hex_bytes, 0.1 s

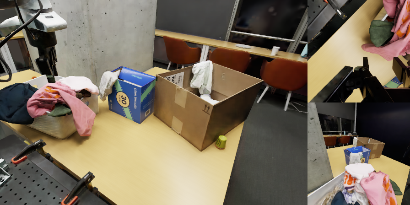R -335 261 560, -5 99 10, -26 -10 96, 44. Camera 612, 4 52 85, 100 -7 0

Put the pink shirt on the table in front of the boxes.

83586984B7F77F28677FE
